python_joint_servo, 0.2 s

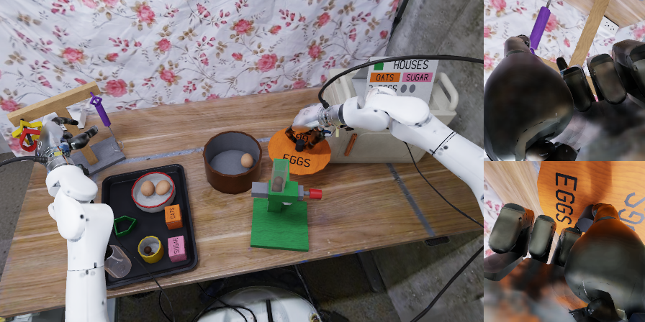R joints -5 -56 -53 -89 -33 24 37, 630 -183 156, 0 -1 -100, -85 -53 0, 23, tips 2 -155 238, 2 -189 240, 9 -149 145, 31 -152 139, 49 -153 126. L joints 46 25 -4 -108 28 44 -7, 692 428 272, 76 -38 -52, 44 90 -1, 49, tips -37 143 228, -36 203 226, -17 158 128, 3 162 122, 21 171 111. Camera 48 100 885, 60 -10 -80, -16 -99 0
right.servo_j([-0.080, -0.973, -0.928, -1.559, -0.574, 0.421, 0.639])
right.gripper.move(0.023)
right.move_thumb(0.002, -0.155, 0.238)
right.move_index(0.002, -0.189, 0.240)
right.move_middle(0.009, -0.149, 0.145)
right.move_ring(0.031, -0.152, 0.139)
right.move_little(0.049, -0.153, 0.126)
left.servo_j([0.794, 0.438, -0.065, -1.893, 0.491, 0.768, -0.114])
left.gripper.move(0.049)
left.move_thumb(-0.037, 0.143, 0.228)
left.move_index(-0.036, 0.203, 0.226)
left.move_middle(-0.017, 0.158, 0.128)
left.move_ring(0.003, 0.162, 0.122)
left.move_little(0.021, 0.171, 0.111)

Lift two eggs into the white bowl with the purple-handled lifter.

right.servo_j([-0.015, -0.837, -0.963, -1.490, -0.601, 0.444, 0.677])
right.gripper.move(0.000)
left.servo_j([0.910, 0.501, -0.172, -1.964, 0.430, 0.686, -0.192])
left.gripper.move(0.052)
